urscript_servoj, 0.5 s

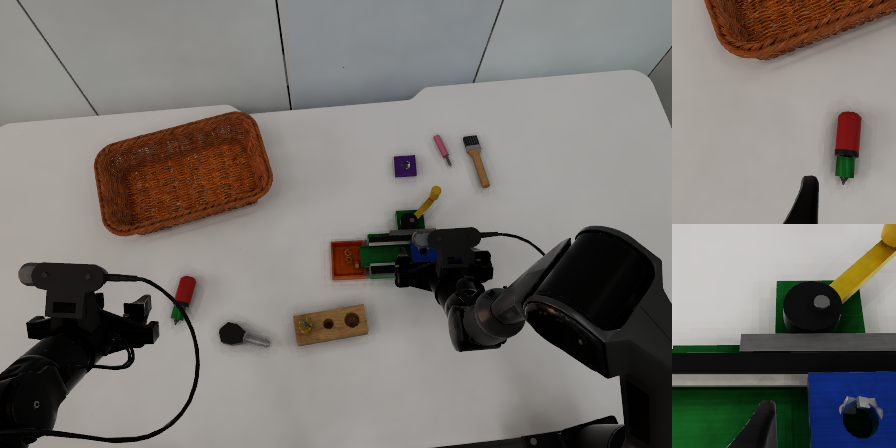R joints 34 129 -33 43 -45 0, 329 -168 45, 72 -5 -69, -7 -100 -1, 98. L joints -7 64 -28 -11 24 18, 269 285 206, 60 -12 -79, -19 -98 1, 55. Camera 76 34 846, 38 -6 -92, -14 -99 0
servoj([0.5848, 2.2432, -0.5805, 0.7477, -0.7851, -0.0034]) # right
rq_move(4) # right
servoj([-0.1281, 1.1178, -0.4822, -0.2004, 0.4205, 0.3135]) # left
rq_move(115) # left

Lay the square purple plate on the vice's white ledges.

servoj([0.6058, 2.0119, -0.6242, 0.7191, -0.4924, 0.0141]) # right
rq_move(12) # right
rq_move(112) # left
